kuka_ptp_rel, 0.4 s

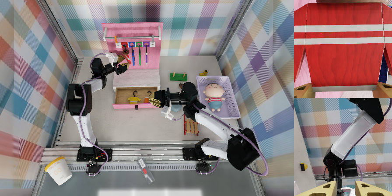R joints 31 67 39 26 -59 -88, 210 -19 293, 2 100 -3, 8 3 100, 15. L joints -4 119 74 49 57 -3, 519 128 233, 48 -87 4, -87 -48 0, 51. Camera -161 1 954, 50 0 -87, -1 -100 -1

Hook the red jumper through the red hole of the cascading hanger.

R: PTP_REL {A1 9.27, A2 -6.38, A3 -9.00, A4 8.09, A5 20.16, A6 15.60}
R: GRIP(0.0)
L: PTP_REL {A1 0.05, A2 -0.68, A3 -0.65, A4 -0.45, A5 -0.06, A6 -0.07}
L: GRIP(66.4)
